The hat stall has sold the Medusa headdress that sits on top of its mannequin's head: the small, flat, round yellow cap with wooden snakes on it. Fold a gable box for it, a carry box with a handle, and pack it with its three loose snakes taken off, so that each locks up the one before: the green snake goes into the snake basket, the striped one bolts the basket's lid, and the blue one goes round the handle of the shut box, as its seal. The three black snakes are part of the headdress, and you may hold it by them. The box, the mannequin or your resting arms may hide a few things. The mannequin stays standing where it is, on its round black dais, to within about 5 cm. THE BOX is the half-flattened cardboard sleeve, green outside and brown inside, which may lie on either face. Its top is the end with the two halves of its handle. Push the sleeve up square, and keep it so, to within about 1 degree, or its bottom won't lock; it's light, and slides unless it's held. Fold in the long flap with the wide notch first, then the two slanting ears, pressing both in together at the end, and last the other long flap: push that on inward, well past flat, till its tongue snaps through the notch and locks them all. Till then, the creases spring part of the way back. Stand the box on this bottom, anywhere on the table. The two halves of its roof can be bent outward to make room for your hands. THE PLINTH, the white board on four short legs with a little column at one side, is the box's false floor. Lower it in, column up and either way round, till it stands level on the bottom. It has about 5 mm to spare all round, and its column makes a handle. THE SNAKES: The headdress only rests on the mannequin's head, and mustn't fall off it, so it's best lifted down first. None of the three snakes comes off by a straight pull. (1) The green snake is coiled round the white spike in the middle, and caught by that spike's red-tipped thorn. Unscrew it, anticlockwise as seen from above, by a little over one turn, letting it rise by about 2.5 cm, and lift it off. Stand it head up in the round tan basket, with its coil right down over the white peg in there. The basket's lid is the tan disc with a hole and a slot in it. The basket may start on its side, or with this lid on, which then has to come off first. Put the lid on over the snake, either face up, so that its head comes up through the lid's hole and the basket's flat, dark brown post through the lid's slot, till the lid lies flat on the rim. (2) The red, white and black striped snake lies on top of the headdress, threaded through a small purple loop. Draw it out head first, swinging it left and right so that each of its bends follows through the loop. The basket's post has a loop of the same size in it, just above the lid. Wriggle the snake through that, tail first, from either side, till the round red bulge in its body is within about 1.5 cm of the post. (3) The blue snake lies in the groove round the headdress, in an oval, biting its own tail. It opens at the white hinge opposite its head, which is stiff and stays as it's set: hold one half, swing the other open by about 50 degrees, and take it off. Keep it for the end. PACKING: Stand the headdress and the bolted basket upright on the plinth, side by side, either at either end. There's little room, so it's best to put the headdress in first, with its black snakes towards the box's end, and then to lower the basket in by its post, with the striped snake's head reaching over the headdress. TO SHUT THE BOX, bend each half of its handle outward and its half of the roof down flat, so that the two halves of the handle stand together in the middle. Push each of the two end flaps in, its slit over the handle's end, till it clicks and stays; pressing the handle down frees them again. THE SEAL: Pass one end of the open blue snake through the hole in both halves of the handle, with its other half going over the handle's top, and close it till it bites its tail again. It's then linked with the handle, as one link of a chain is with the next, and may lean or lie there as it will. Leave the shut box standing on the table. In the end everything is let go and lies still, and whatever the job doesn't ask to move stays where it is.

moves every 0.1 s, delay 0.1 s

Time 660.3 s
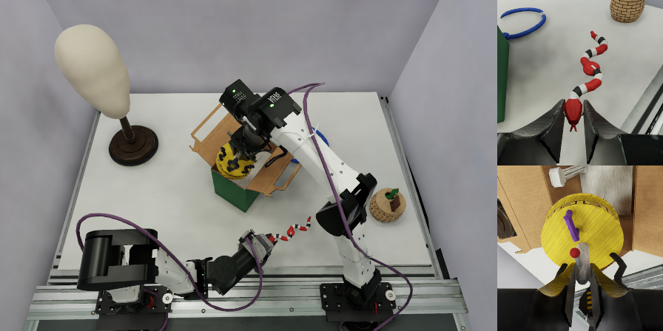C558 R497678370491592537569533435016 L520710325574508566566506425021

R501504502
R500502502
R500499502
R499499502
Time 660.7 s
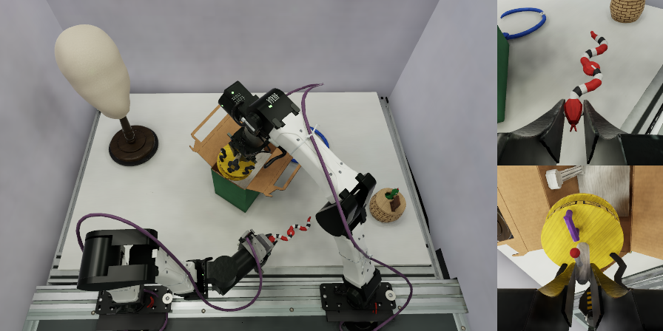C558 R497679370492593537569531435016 L520710325574508566566506425021

R499499502
R499499502
R499499502
R499499502
R499499502
R499499502
R499500502
R499499502
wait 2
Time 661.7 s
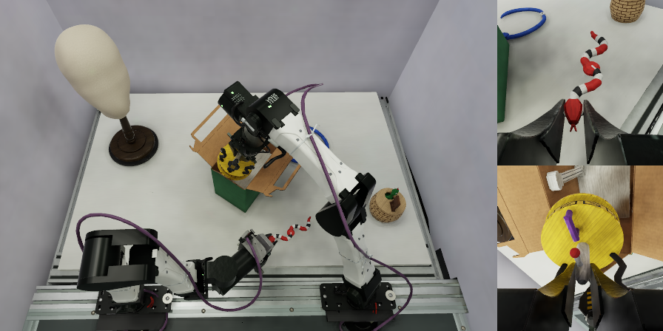C558 R497679370493593537569532435016 L520710325574508566566506425021

hold
R499498502
R499498504500499500490
R499498503
R499498503
hold
